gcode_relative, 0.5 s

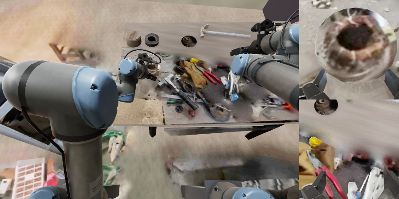R 656 -457 204, 56 11 -82, 16 -99 -2, 88. L 658 16 19, 50 -27 -83, -48 -88 0, 86. Camera 74 -7 778, 48 1 -88, 1 -100 -1

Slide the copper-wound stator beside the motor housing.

T1 G91 G1 X0.0 Y0.0 Z0.0 A0.0 B0.0 C0.0 S87.5
T2 G91 G1 X37.6 Y-28.1 Z0.5 A-0.6 B-0.9 C-0.8 S85.0
